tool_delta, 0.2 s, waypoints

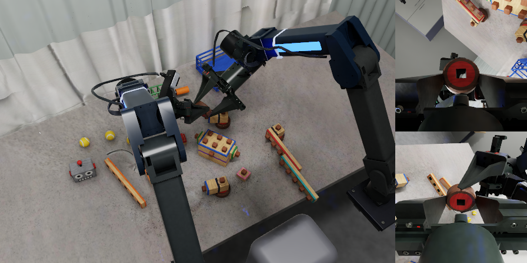R 12 795 659, -71 43 -55, -63 -73 25, 52. L 3 795 655, 88 32 34, -47 62 63, 51. Camera 1037, 0 81 59, 100 1 0

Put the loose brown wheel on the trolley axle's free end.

R500500500500500501513 L501500500500500499459
